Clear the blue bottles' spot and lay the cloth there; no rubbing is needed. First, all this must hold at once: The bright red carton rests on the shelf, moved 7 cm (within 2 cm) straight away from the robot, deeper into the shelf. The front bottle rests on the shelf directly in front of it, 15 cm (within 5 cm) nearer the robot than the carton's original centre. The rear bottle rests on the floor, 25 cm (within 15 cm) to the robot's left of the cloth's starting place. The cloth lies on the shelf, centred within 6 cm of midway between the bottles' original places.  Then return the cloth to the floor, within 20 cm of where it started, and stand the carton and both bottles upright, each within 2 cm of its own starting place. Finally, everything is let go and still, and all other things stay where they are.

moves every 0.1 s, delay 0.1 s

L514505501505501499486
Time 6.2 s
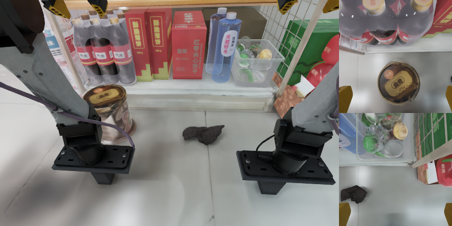C542 R583533374507588547599499488094 L437531386507588547599498489094

L528511501509501499486
L538513499512501498493
L527505495510498498500
L525505496511497497486
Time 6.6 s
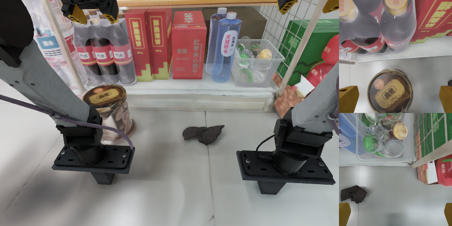C542 R583533374507588547599499488094 L446536387511584554599498483081

L528508500512497497486
L535512498513498497493
L523507497510496498500
L521507498510495498486
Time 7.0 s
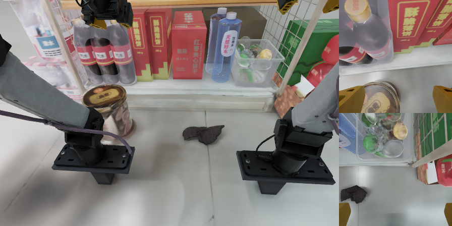C542 R583533374507588547599499488094 L458540387515576564598498479068

L524507501512495498486
L531511500514496497493
L519508499510495498500
L518507500510494498485
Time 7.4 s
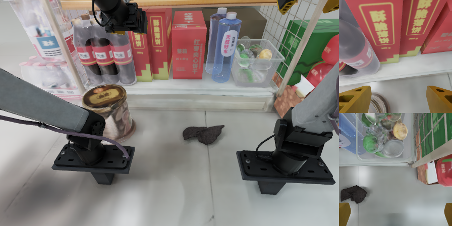C542 R583533374507588547599499488094 L470545388518567572597499477054

L523506502513495498485
L531509501515497497493
L518508500511496499500
L517508501511495499486
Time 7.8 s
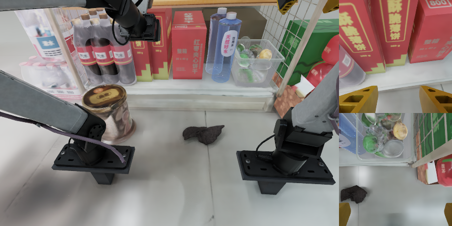C542 R583533374507588547599499488094 L481549388521557580597499475040

L523509504513495499486
L530514503513497499493
L518513502509496501500
L518512501509496501486
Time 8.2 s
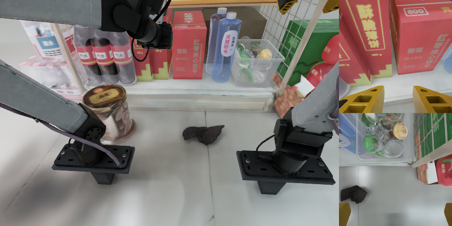C542 R583533374507588547599499488094 L492552389523545586597500474027

L524510503512497499486
L530514502512498500493
L519516500509497503500
L515513500508497503485
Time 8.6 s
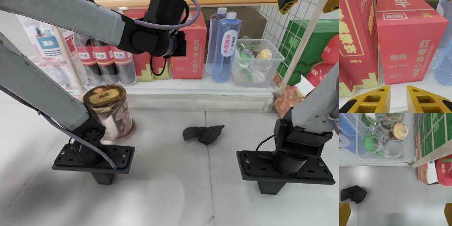C542 R583533374507588547599499488094 L503556390525532591597499474014

L513508501508497502486
L513508501507498503500
L511509500506499504500
L509507500505499503500
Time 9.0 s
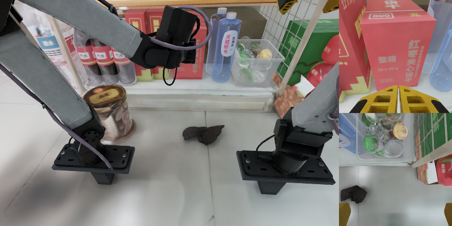C542 R583533374507588547599499488094 L509559390525524594597500474000

L507505500505499503500
L506505499504499503500
L506505499503499503500
L506505499503499502500
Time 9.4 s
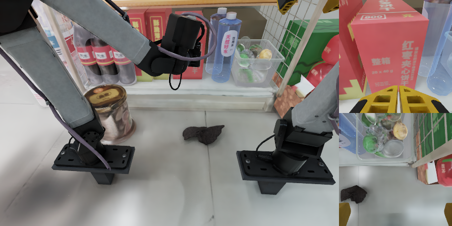C542 R583533374507588547599499488094 L512561390525520595597502474000

L506504500504499502500
L504503500503499502500
L501503499501500503500
L500501499
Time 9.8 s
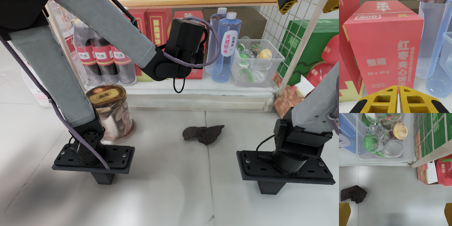C542 R583533374507588547599499488094 L514562391525517595597503475000

L500500499
hold
hold
hold
L503509510
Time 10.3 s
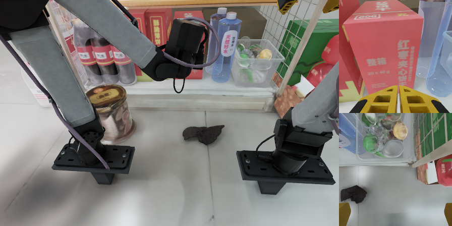C542 R583533374507588547599499488094 L514562391525518595597504474000

L506518522
L508525527498500502500
L509524532497500502500
L514516535
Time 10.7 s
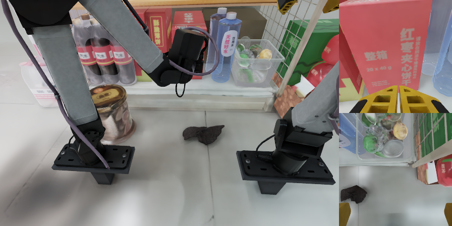C542 R583533374507588547599499488094 L514570396521520596597507477000

L517510534500503497500
L516512536499503498500
L516511539500503498500
L514503530500503497500
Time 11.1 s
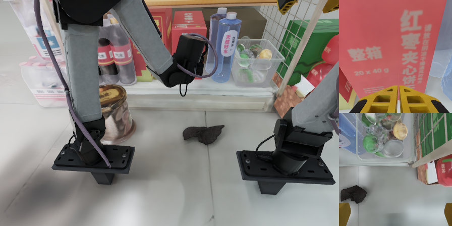C542 R583533374507588547599499488094 L517577406520521596597507478000

L512498525500503497500
L512492525501503497500
L512493528501503497500
L511496527500503498500
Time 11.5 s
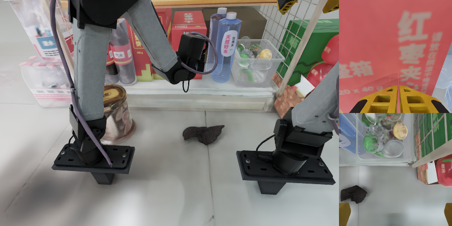C542 R583533374507588547599499488094 L519578414521521595597506477000

R493508504507498500500 L512497525500503499500
R486515507514496501500 L512496527
R478518506519495502500 L510495529
R473515504521493503500 L508494530
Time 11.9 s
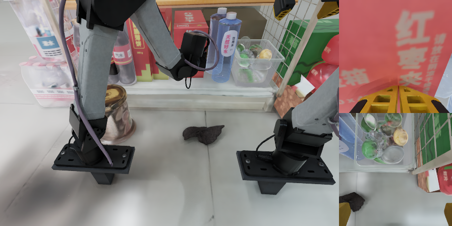C542 R582538377507583555599498489094 L522579419522522595597506476000

R472516505521493504500 L508493530
R472518505520493504500 L508493531
R472520506519493504500 L508493531501501497500
R472519505519494504500 L507493531501501497500
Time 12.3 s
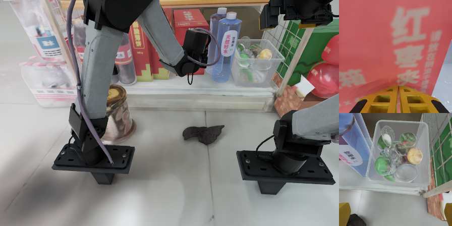C542 R575544380502566575600500497094 L524580425523522595597507475000

R473520505519494505500 L507492531501501497500
R475520505519494505500 L507492531501501497500
R476521505519494504500 L505492525502501497500
R475522505518494504500 L503492519502501497500
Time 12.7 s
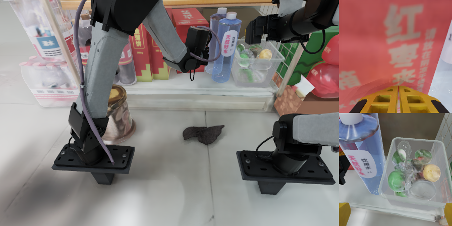C542 R567551384496544589600501504094 L526580431523523595597506475000

R475522505518494504500 L502492514502500497500
R478523506517495504500 L501491513502500497500
R480524506517495503500 L498491499501500497500
R481526506516496503500 L495490485502500497500
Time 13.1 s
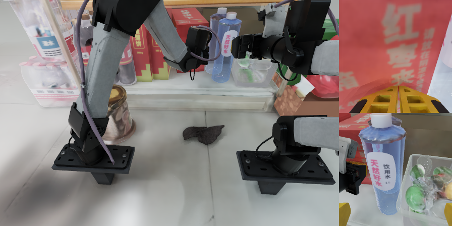C542 R558556387486518597599501514094 L526580432523523595597506475000

R488524503507498502500 L489485472502500497500
R496520500 L485479462
R501504500 L488467463503500496500
R501495501 L488461463504500495500
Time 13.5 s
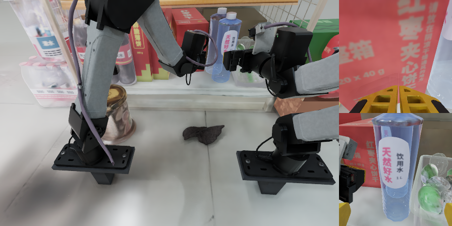C542 R554564389481510598598501519094 L522581424523524594596508474000

R501497501 L485464462504499495500
R500497500 L483469462503498496500
L483471462503498496500
L482472462502498496500
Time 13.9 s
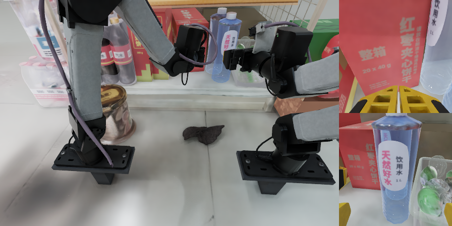C542 R554563389482509598598501518094 L519572413525521595596507473000

L482474464502498496500
L486479474502498496500
L488483479502497497500
L488488480501497498500
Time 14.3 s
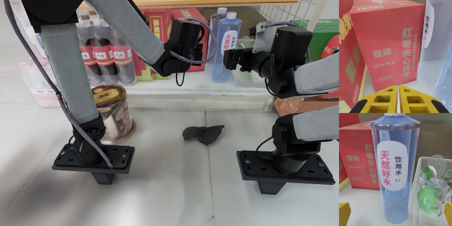C542 R554563389483509598599502517094 L515565403525518595596506473000

L488488479501498498500
L489487482501498497500
L490488485501498497500
L491491487500498497500
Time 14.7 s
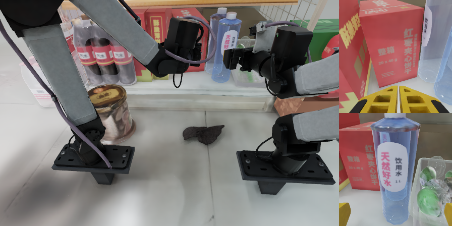C542 R554563389483508598599502517094 L513563398524518595596507474000

L491492488500499497500
L492492488501499497500
L492492488501499497500
L493493488
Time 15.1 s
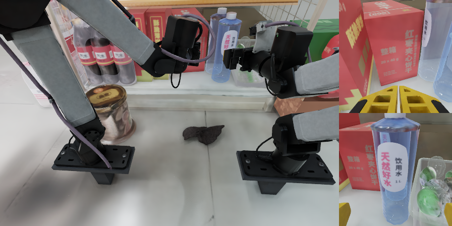C542 R554563389483508598599502517094 L512561395524518595596507474000

L493494491
L494495494500499497500
L495497495
L495497495
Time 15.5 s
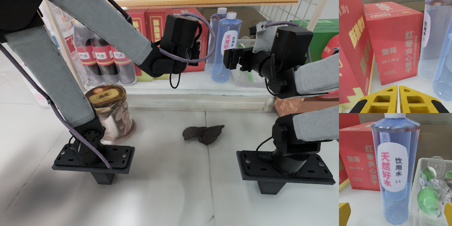C542 R554563389483508598599502517094 L511560394524517595596507474000

L496497496
L496497496
L497497497
L498499497
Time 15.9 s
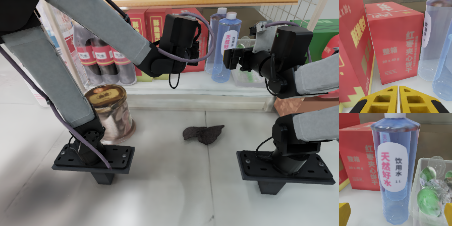C542 R554563389483508598599502517094 L510559393524517596597505475000

hold
hold
hold
hold
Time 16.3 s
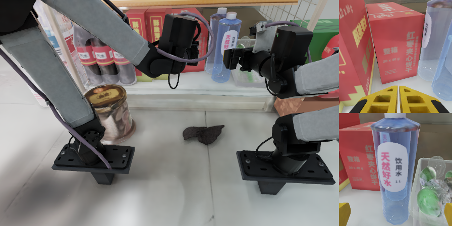C542 R554563389483508598599502517094 L510559392524517596597504475000

R498501511 L487493496498500501500
R496502522 L475487491496501501500
R494502530498500500500 L467477489496501499500
R496497525 L480480494498502496500
R497487527503501500500 L480484495497502497500
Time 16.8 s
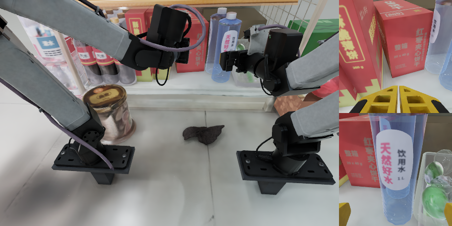C542 R552567394481513597598502518094 L501555388522521595597507476000

R497487531504502500500 L477490493494503500500
R495492536 L470483490494504499500
R498492527 L481482494497503496500
R498491527 L483481495496504496514
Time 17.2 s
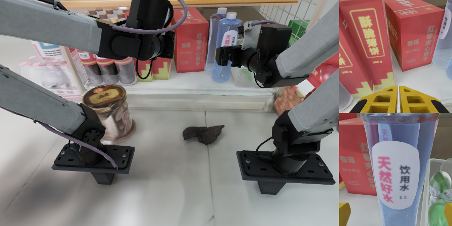C542 R550567402481512597598502519094 L491551385522527594597507475000

R498490530 L479483495494504499509
R497491536 L473473494495504497506
R499492527 L486468497499504494500
R499491523 L486471497499505495521
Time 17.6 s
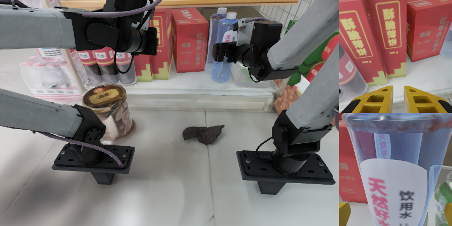C542 R549567410482512598598502518094 L480548382521535591597507475009

R498491521 L480477496496506499521
R498491524 L472474495496506499510
R499492519 L486472497499507497500
R501492513 L487474497499509498532
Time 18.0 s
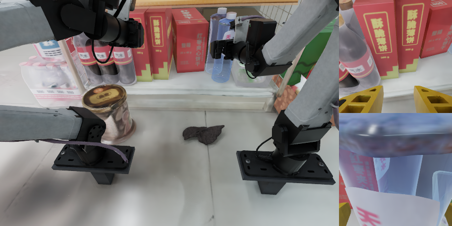C542 R548566415482512598598502518094 L469544380520540590597504477029

R501492509 L481477496497509500532
R501492508 L476477496496508500515
R501492509 L489476497499510499500
R501492509 L495476497501512499533
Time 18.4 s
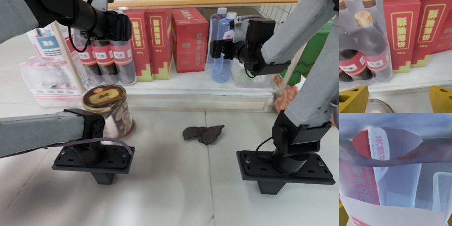C542 R548566416482512598598502518094 L458540378518545587598503479060

R501494506 L495481497500512500533
R501497503 L494481498500510500516
R501499502 L498480499501511500500
L500483501501510500500
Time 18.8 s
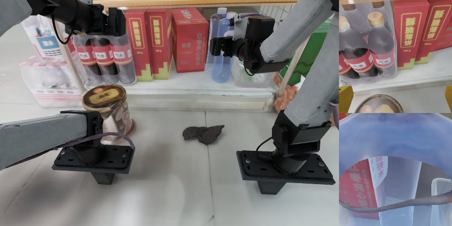C542 R548565417483510598599501517094 L452537377520548585597502476092

L501485502501509500500
L501486502501508500500
L500485502502507500500
L499485503502507500500
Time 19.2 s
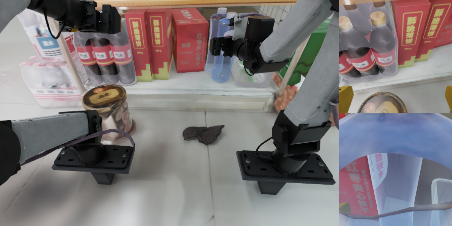C542 R548565418483510598599501517094 L449536376523550584596501473092

L499485503502507500500
L501486503502506500500
L504487503503506500500
L505488503503505500500
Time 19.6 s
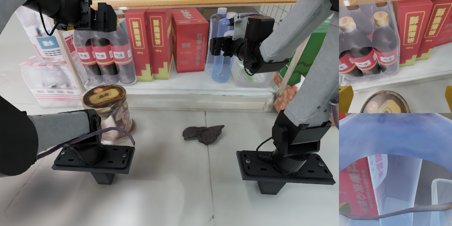C542 R548565418483510598599501517094 L448535376524551583596501472092

L504488503503504500500
L503488503503504500500
L503489503503504500500
L502491503502503500500
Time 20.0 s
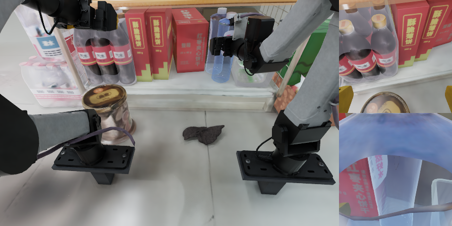C542 R548565418483510598599501517094 L448534376525550583595501470092

L502495502
L501497502
hold
hold
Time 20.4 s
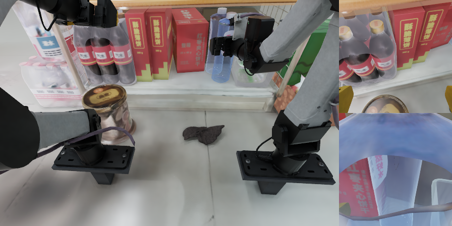C542 R548565418483510598599501517094 L449532376527549583595501468092

hold
R499500500499499500460
R499500500499499500460
R499500499499500500460
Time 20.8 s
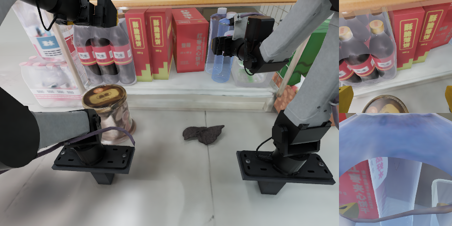C542 R548564418483510598599501517077 L449532376528549583595501468092

R499500499499500500460
R500500499499500500460
hold
hold
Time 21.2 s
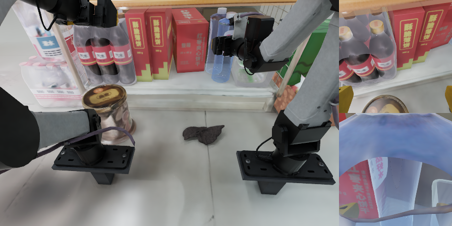C542 R548564418483510598599501517076 L449532376528549583595501468092

R500493497502500500490
R501486496505500501490
R501487496505500501490
R501488496505500501490
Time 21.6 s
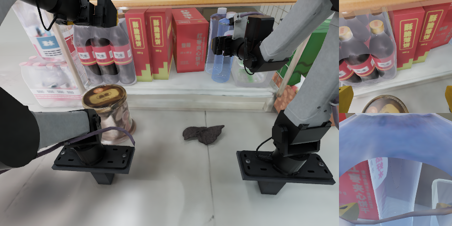C542 R548564418483511598599501517076 L449532376528549583595501468092

R500488496505500501490
R500488496505500501490
R500488496505500501490
R501488496504500501490
R501488497504500501490
R500488497504500501490
R487489495504499501490
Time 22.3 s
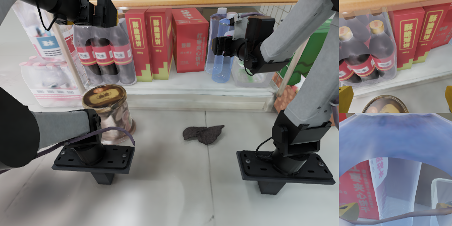C542 R548564417483510598599501517076 L449532376528549583595502468092

R474489493503499501490
R461489493503498501490
R453489495503495501490
R466489498503497501490
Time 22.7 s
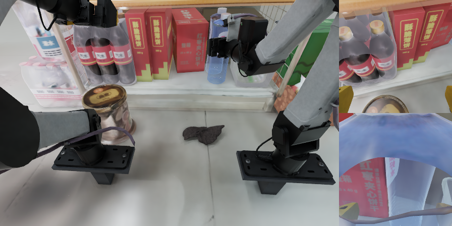C542 R541564415482510598598501518076 L449532376527549583595502468092

R469489504503497501490
R467489509503497501490
R467489511503497501490
R458489513503494502490
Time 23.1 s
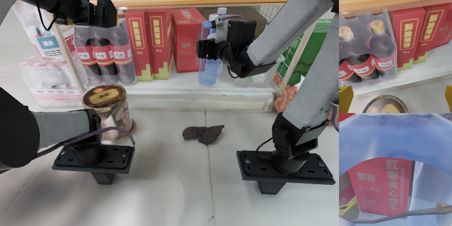C542 R531564413478510597598500522076 L449532377527549583595502468092

R457489513503493502490
R460490513503494502490
R464491512502494502490
R468492511502495501490
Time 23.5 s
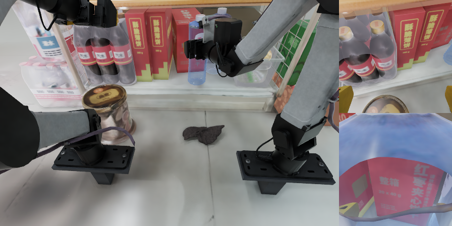C542 R520564414472509595596500529076 L449532377527549583595502468092

R470493511502496501490
R473494510502496501490
R476495509501496501490
R482498509501497501490
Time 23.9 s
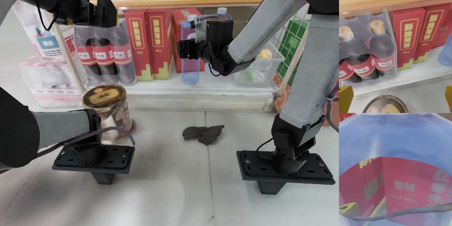C542 R514564415468509594595500532076 L449532377527549583595502468092

R485501508500498501490
R487504508
R488507507498498500490
R488509507498498500490
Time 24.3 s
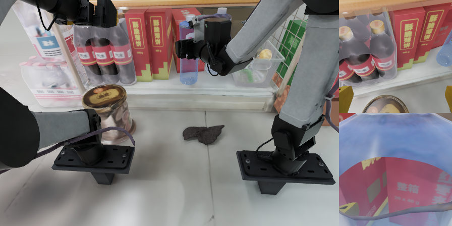C542 R512564415468509594595500532076 L449532377527549583595502468092

R488508507
R489508506
R489508506
R489508506
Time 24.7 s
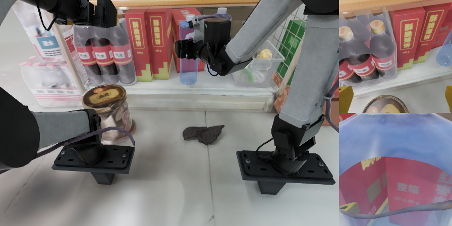C542 R512564415468509594595501532076 L449532377527549583595502468092

R489508506
R491508504
R494508501498499498490
R497508500
